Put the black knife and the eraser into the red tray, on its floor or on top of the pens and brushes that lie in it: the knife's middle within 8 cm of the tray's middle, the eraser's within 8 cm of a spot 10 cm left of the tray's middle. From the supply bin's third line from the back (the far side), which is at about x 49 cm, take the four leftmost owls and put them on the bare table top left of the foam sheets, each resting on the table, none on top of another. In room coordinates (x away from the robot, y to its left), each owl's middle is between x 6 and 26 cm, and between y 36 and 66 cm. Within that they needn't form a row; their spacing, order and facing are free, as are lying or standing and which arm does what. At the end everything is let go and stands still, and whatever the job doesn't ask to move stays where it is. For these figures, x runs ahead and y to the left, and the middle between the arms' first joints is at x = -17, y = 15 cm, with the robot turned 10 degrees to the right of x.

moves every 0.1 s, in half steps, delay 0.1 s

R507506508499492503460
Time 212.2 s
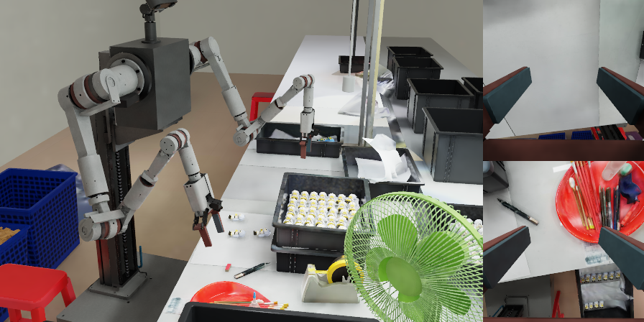C520 R484692600528595491464502407078e408683612 L569692783500600499465499406079e513671812

R517514524499482504460 L498500494
R537530544498462511468 L498500494
R551544558498444518487
R561550569497434520500
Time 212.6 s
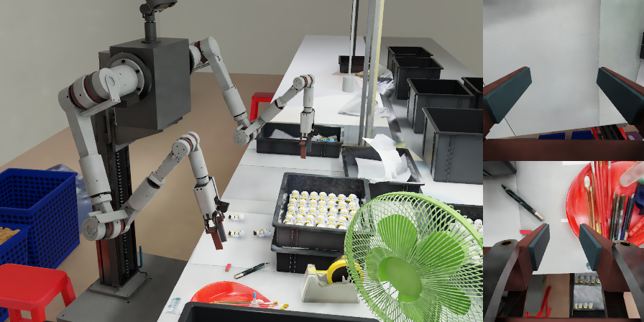C520 R489697606523597495484499401037e411682611 L569692783500600499465499406079e513671812

R568554575495430521500
R570556577496428523500
R570554577496428523500
R557558562495442517500
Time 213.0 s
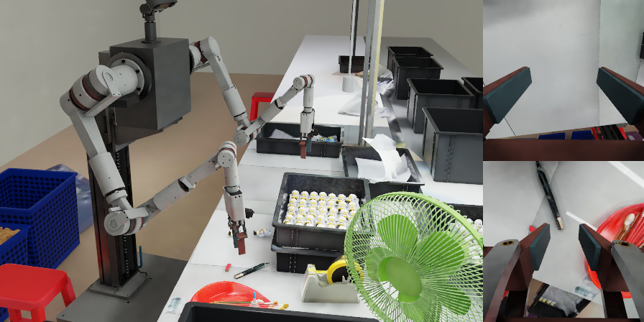C520 R503710620508600501537498407036e424678609 L569692783500600499465499406079e513671812

R544564550497456514500
R521552529499476509500
R507536514499494503500
R500518506
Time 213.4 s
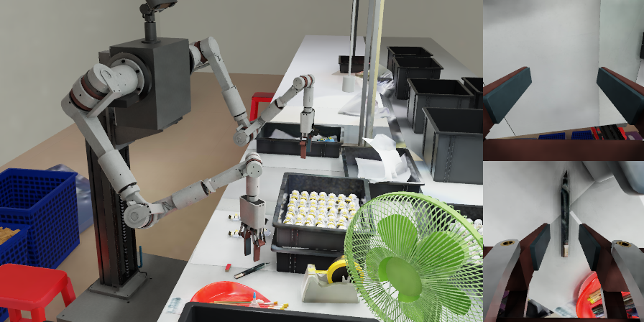C520 R511721628500600500561500421036e433675612 L569692783500600499465499406079e513671812

R498504507
R500498506
R502498506
R502498506
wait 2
R496512501
R494526502501498497500
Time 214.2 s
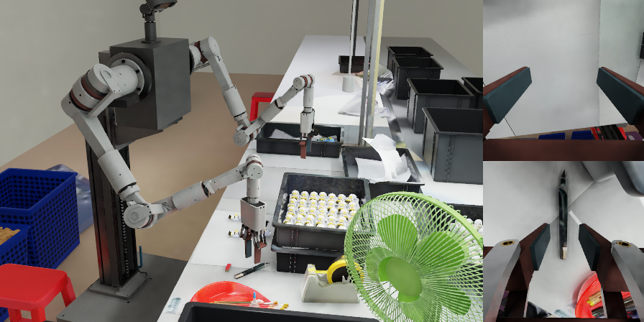C520 R511722628500600500561500421036e432675612 L569692783500600499465499406079e513671812

R494538502
R496544501
R498534501
R498524501
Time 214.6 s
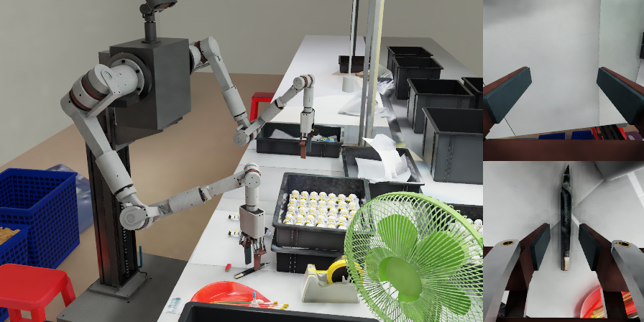C520 R511729629501600501561500421036e429677613 L569692783500600499465499406079e513671812

R498512501501500502470
R498502501501500502470
R500498500500500500481
R500500500500500500494
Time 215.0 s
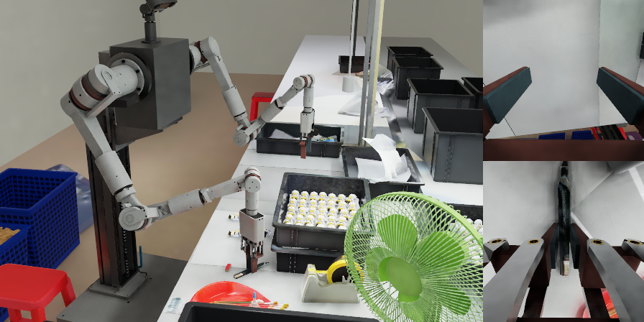C520 R510732629501600501561500421013e429678613 L569692783500600499465499406079e513671812

R500500500500500500494
R500500500500500500494
R500486500
R500470500
R502442499
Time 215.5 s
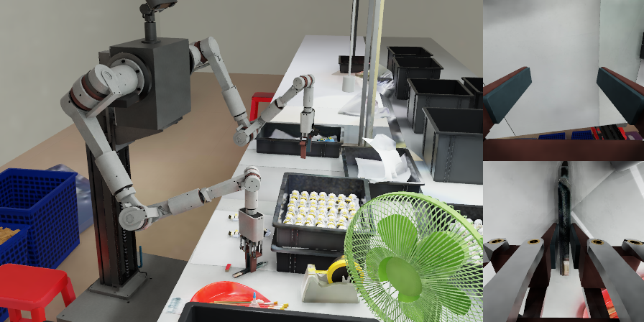C520 R509731629500600501561501421013e429677613 L569692783500600499465499406079e513671812

R504418499
R504432501
R504456501
R502480499
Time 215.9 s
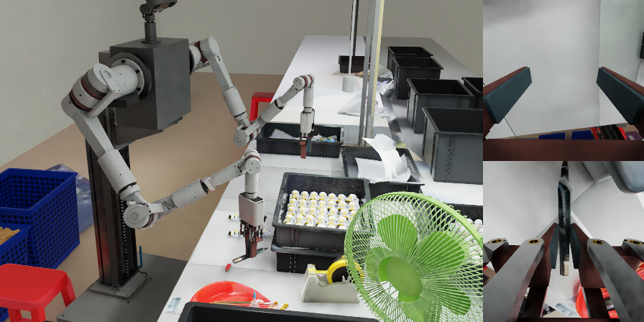C520 R510717628500600500561500421013e433675611 L569692783500600499465499406079e513671812

R502494499
hold
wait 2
R495500485
R489500470
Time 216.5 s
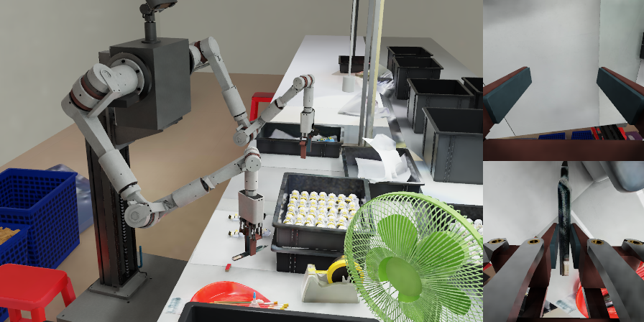C520 R509716628500600501561501421013e434674610 L569692783500600499465499406079e513671812

R477498432500496500490
R466498402500494500490
R457498377498496501490
R455498370498494501490
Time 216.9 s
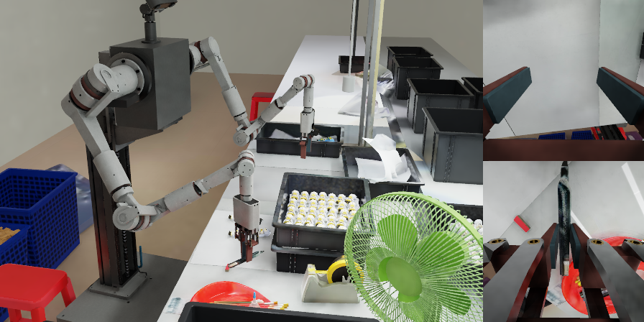C520 R505714613500600501564500423013e428673601 L569692783500600499465499406079e513671812

R453498366498494501490
R451498365498494501490
R452498368500496500490
R454496374500496500490
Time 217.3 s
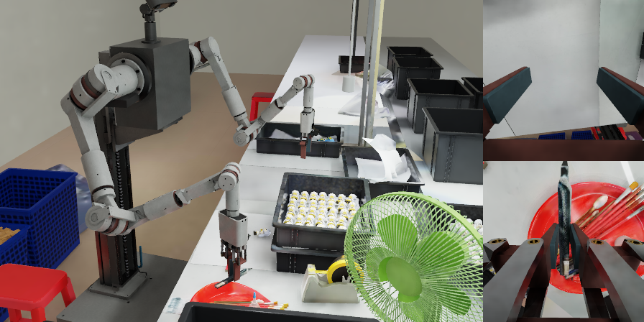C520 R496714585501600500569500427013e416669587 L569692783500600499465499406079e513671812

R465512404
R475530432498498501490
R487550469
R494562494
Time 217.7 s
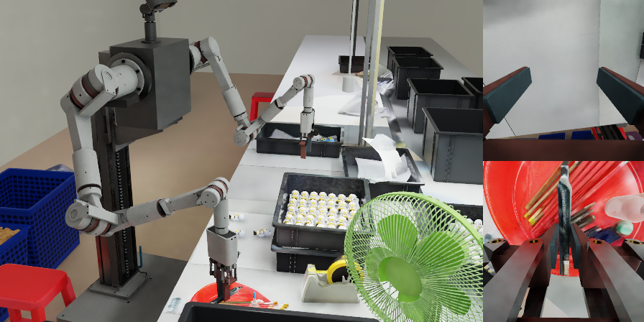C520 R490718567501600500570499429013e408666580 L569692783500600499465499406079e513671812

R496548501
R496530501
R498514501500500500514
R498504501500500500514
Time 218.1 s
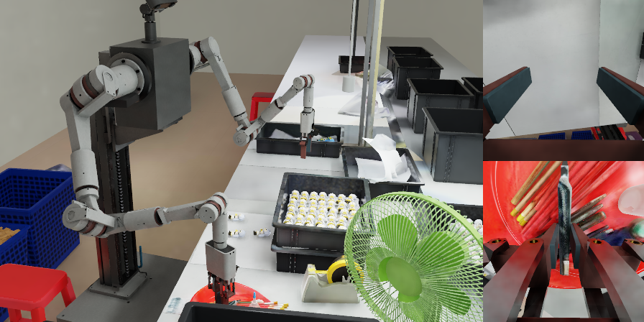C520 R489726566501600500570499429013e405667581 L569692783500600499465499406079e513671812

R500500500500500500512
hold
hold
hold
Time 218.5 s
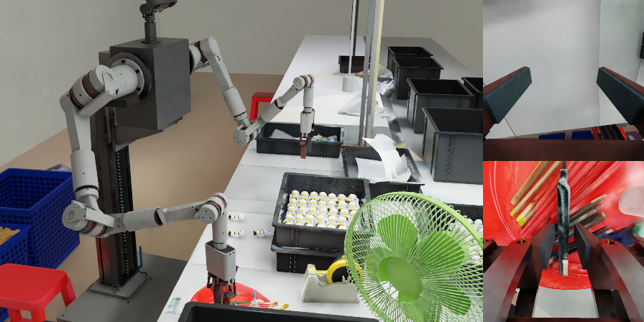C520 R489726566501600500570499429025e405667581 L569692783500600499465499406079e513671812

R500486500500498500500
R500470500500494500500
R500448513500486500500
R503434526500482500500
R507456566500480500511
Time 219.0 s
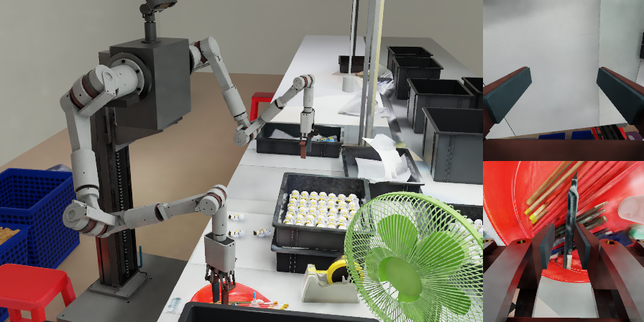C520 R488720570500600500575500434025e407667581 L569692783500600499465499406079e513671812

R508480599499478498511
R506496623500474500507
R505502630500474500500
R508502633502474499500
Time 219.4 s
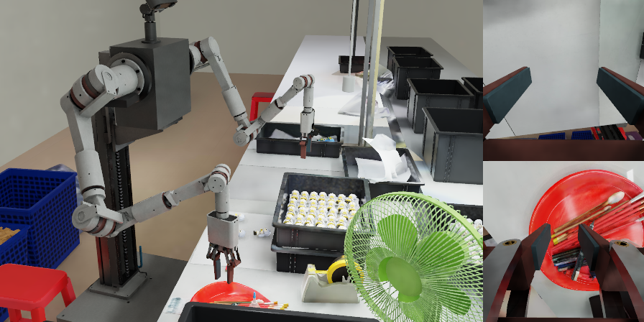C520 R490714590501600499586499448035e411669585 L569692783500600499465499406079e513671812

R506500634502474499500
R505500632500474500500
R507502630500474500500
R506516604500480500500
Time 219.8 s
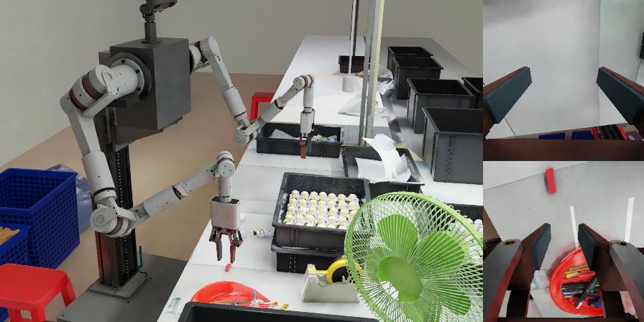C520 R490715618500600500594500465035e416674595 L569692783500600499465499406079e513671812

R505530577500486500500
R502534540500492500500
R499536515
R497520503
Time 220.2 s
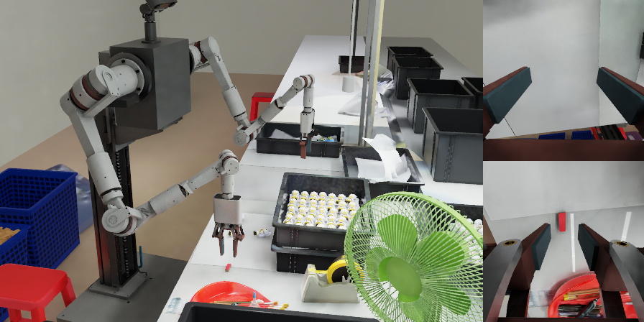C520 R492720631501600500596499474035e419677602 L569692783500600499465499406079e513671812

R496506501
hold
hold
R500512500500498500500
R498524501500494500500
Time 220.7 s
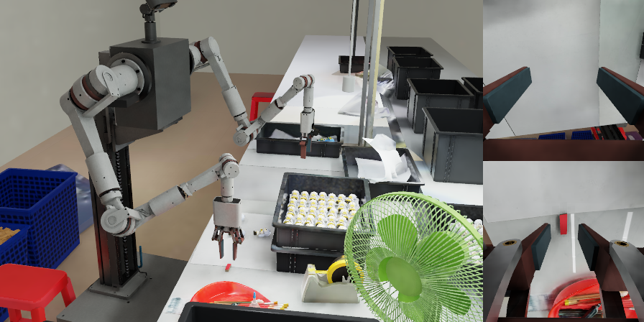C520 R492723631501600500597499474035e417678602 L569692783500600499465499406079e513671812

R496536501
R498542501
R497534499
R497522499
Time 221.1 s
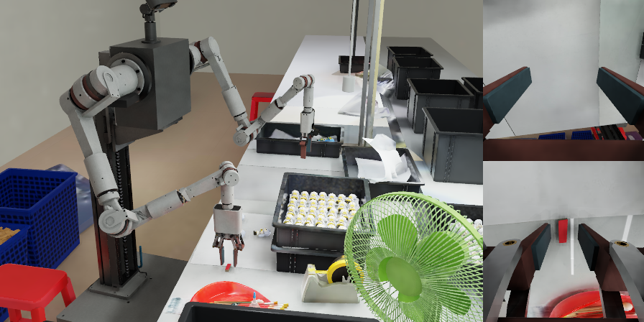C520 R492730632501600500597499476035e415678603 L569692783500600499465499406079e513671812

R498510501501500502471
R498504501501500502471
R500502500500500500482
hold
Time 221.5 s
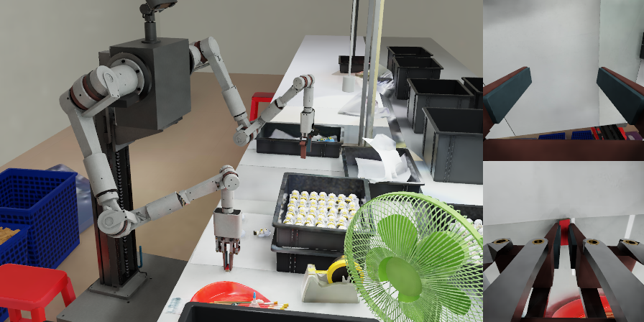C520 R492732632500600500597500476009e414679603 L569692783500600499465499406079e513671812

hold
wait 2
R500484500
R500470500
R502442499
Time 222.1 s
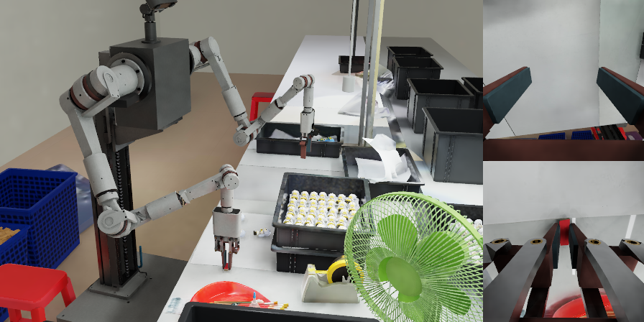C520 R490730632499600500597501477010e416678603 L569692783500600499465499406079e513671812

R502418499
R506432500
R506456500
R502480499
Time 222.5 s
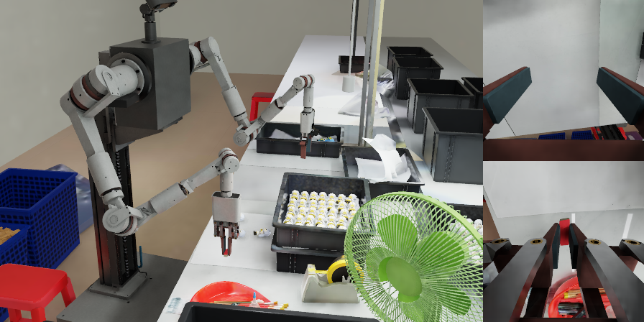C520 R490717631499600500597501477010e420677602 L569692783500600499465499406079e513671812

R502494499
hold
hold
R502500487
R505498473
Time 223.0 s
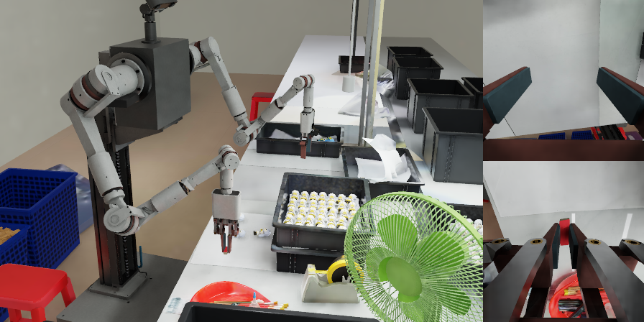C520 R490716631499600500597501477010e421676601 L569692783500600499465499406079e513671812

R507498438
R511496409
R513496384
R514494376
